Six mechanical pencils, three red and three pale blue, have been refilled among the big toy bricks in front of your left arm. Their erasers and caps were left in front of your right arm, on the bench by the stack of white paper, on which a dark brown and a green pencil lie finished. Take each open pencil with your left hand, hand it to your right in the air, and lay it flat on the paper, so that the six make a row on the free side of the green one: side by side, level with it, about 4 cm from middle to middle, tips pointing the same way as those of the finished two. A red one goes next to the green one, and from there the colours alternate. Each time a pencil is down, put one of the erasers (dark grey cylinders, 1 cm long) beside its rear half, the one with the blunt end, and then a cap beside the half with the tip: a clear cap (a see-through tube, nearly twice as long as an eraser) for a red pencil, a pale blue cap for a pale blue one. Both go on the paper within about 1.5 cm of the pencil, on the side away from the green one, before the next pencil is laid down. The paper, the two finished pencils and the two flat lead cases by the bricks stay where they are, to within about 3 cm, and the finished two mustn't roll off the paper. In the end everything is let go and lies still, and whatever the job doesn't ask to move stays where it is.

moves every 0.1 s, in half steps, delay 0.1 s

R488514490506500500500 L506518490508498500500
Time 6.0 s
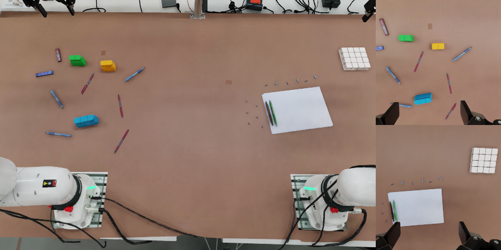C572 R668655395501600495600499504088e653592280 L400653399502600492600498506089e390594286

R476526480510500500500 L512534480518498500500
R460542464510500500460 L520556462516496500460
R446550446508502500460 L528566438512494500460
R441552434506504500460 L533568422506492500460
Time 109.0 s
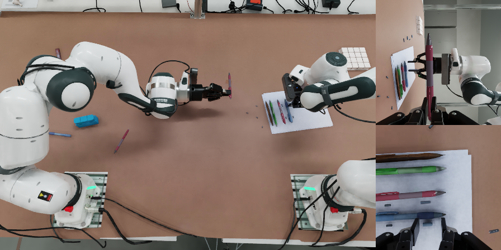C572 R632753365498600500497500600038e653597294 L555723362600500499500400500009e421633326

R420424503498554498500
R416430503498556498500
R414434505496556500500
R414436505496558500500
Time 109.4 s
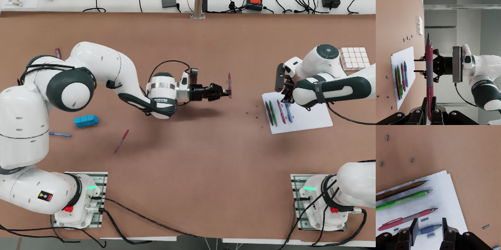C572 R620744367500600501524499597040e648595289 L555723362600500499500400500009e421633326

R414436505496558502500
R412436505498556502500
R412436505498556502500
R412434503496556502500
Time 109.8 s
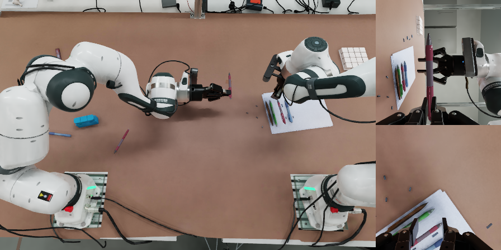C572 R608738369500600501551499586040e645594287 L555723362600500498500400500009e421633326

R412434503496556502500
R410434503496556502500
R408434503496558502500
R408436501496556502500
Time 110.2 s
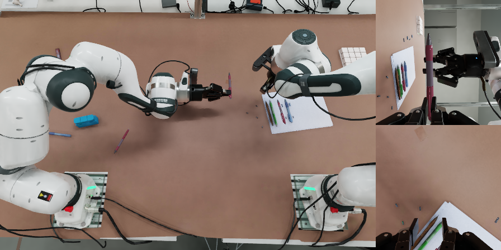C572 R595731371501600502573498568040e642594286 L555723362600500498500400500009e421633326

R406438501496556504500
R406442503494556504500
R404446503494556504500
R402452505492554504500
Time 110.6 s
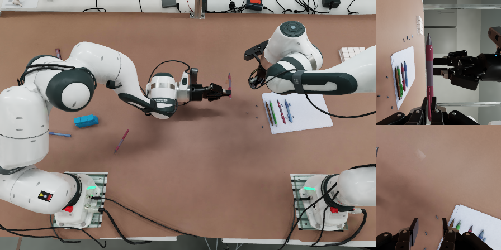C572 R583723372501600503590498544040e640594286 L555723362600500498500400500009e421633326

R398460505492554504500
R394468505492554504500
R396482505494552502500
R404492505494546502500
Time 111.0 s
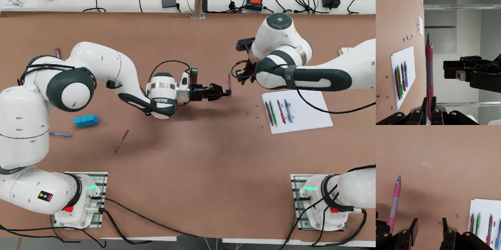C572 R570717372500600503599500516040e637596288 L555723362600500498500400500009e421633326

R426498505494534500500
R444510506494518500500
R458516508494508500500
R468516506494502500500
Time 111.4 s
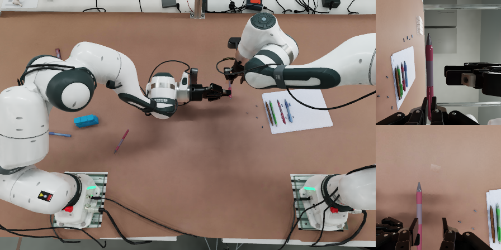C572 R559718372500600502600500499040e635599294 L555723362600500498500400500009e421633326

R474516506
R478514506
R480510504
R482508504
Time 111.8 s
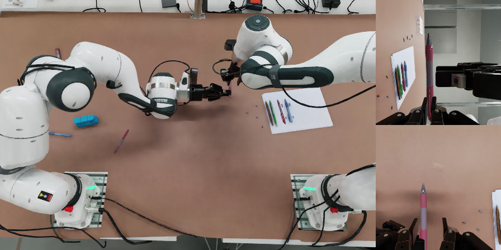C572 R557722372500600501600500498040e633601297 L555723362600500498500400501009e421633326

R482506504
R484504506
R484502506
R486498506
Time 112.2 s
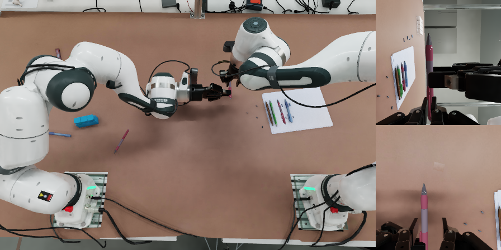C572 R557724372500600500600500498040e633602299 L555723362600500498500400501009e421633326

R486496506
R486494506
R486494506
R486494504
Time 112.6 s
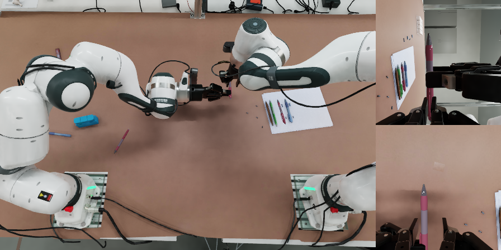C572 R556725372500600500600500498040e633602299 L555723362600500498500400501009e421633326

R488496504
R492500502
hold
hold
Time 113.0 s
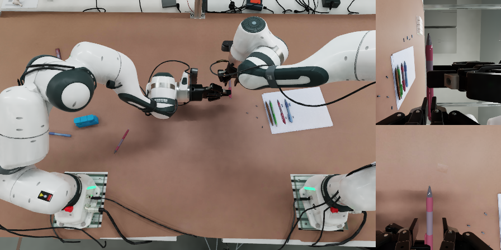C572 R554724373499600500600501498040e632602300 L555723362600500498500400501009e421633326

R504502498
R506502496
R506500496
R504500498
R504500498
R504500498
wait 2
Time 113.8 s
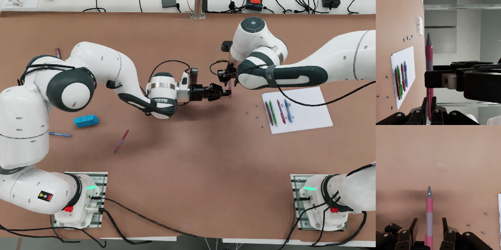C572 R555725373499600500600501498040e632603300 L555723362600500498500400501009e421633326

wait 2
R500500498500500500460
R500500500500500500460
R500498500500500500461
R500498500500500500479
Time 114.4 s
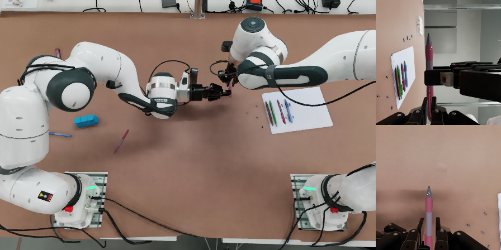C572 R555725373500600500600500498015e632603300 L555723362600500498500400500009e421633326

R502500498500502500490
R502500500500500500491
R502500498500500500490
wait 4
L498500500500500500527
L498500500500500500527
